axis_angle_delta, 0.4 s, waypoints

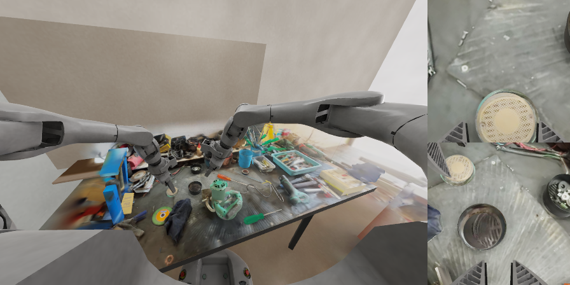R 318 46 158, 26 35 -90, 93 -34 14, 23. L 322 278 44, 23 -7 -97, -64 -76 -10, 66. Base. Camera -228 27 631, 89 -2 -45, -2 -100 1

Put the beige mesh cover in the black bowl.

right position: 0.9 -3.8 2.0; rotation: -0.90 0.27 -0.35 0.4; gripper: 2.4
left position: -0.3 0.3 0.2; rotation: 0.18 0.40 -0.90 15.4; gripper: 6.5
base: 0.0 0.0 0.0
